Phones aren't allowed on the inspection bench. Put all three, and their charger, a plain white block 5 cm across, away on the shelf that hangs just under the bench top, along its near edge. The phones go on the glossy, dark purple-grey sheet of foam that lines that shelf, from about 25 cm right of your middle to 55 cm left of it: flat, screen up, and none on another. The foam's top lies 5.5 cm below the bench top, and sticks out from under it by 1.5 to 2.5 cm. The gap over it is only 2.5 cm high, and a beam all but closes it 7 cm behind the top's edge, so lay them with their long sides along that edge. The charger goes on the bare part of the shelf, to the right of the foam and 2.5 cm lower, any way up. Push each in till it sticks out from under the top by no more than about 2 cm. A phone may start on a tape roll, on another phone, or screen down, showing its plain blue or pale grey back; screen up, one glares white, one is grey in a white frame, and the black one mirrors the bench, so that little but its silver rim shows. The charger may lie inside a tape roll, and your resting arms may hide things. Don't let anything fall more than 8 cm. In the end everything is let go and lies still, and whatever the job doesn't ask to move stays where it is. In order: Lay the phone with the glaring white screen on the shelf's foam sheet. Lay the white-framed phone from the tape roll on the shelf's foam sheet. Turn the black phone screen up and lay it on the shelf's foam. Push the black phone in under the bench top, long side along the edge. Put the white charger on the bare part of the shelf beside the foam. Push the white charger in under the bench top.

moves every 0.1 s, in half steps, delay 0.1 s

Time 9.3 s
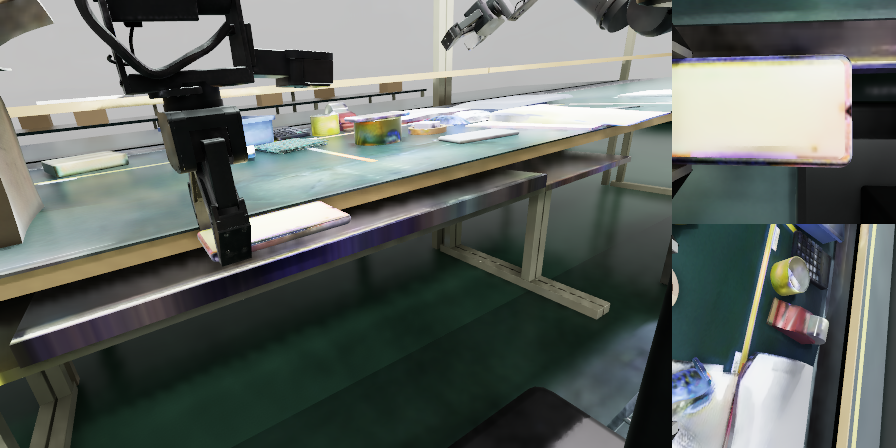C522 R572488498443559557570500571107e622483396 L470538330500600500550501413074e445413291

L503548500500490500490
L501528498500480500490
L497514500500470500490
L497506505500466500490
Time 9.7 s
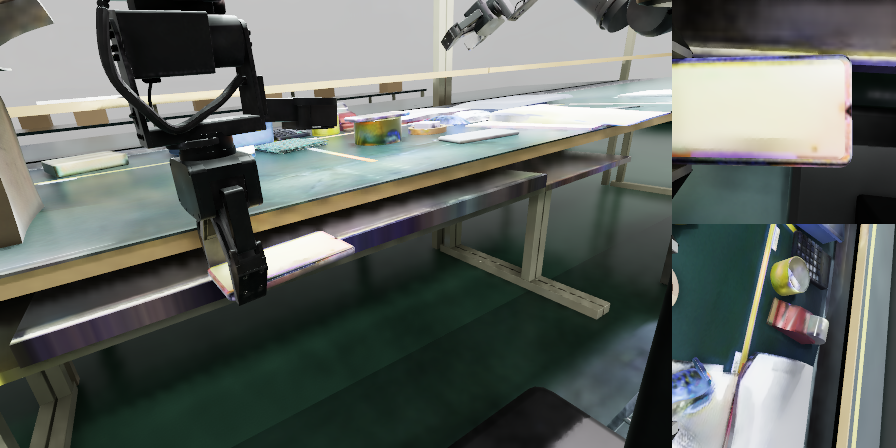C522 R572488498443559557570500571107e622483396 L471546329500600500559500419074e444421294

L493502510500466503490
L493502510502464501490
L493504510502464501490
L489504512502464501490
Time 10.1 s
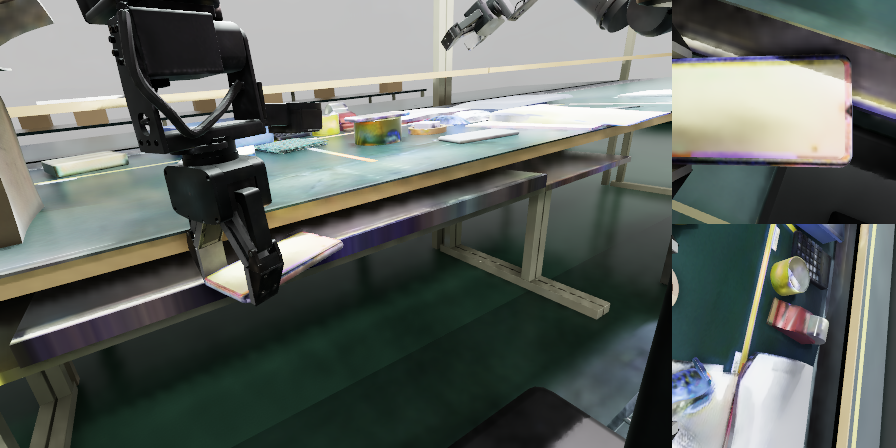C522 R572488498443559557570500571107e622483396 L471547329501600499578499437074e444422295

L490502517502464501490
L487502518502466501490
L489502519502466501490
L488504516502464501490
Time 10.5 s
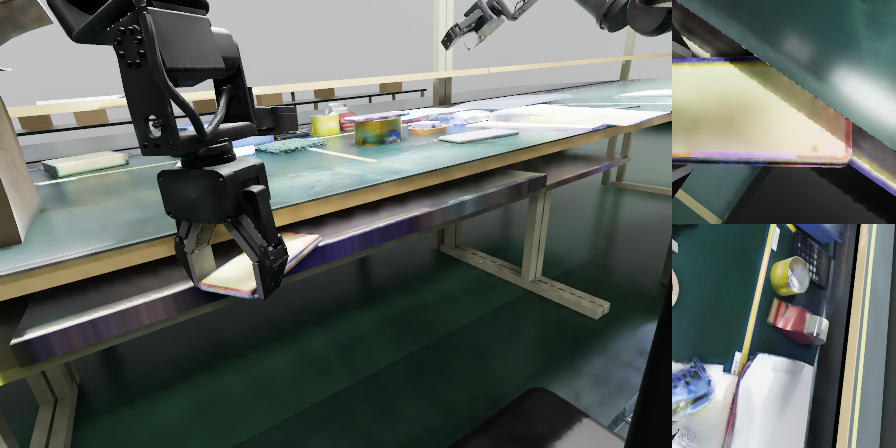C522 R572488498443559557570500571107e622483396 L470548331501600499592499460074e443423296

L490504517502464501490
L488502516502464501490
L492506514502480501490
L491508509
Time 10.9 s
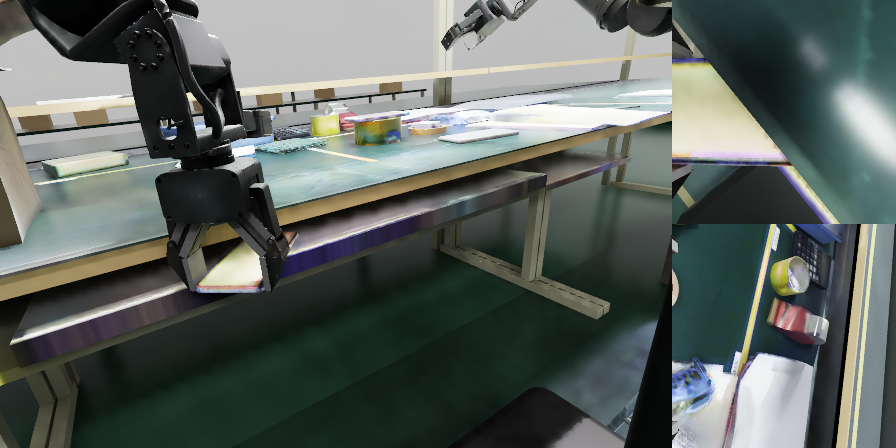C522 R572488498443559557570500571107e622483396 L469549333500600499599499484074e443424296

L501510506502498501517
L502510504502498501517
L496508499500484500515
L487506491500466500505
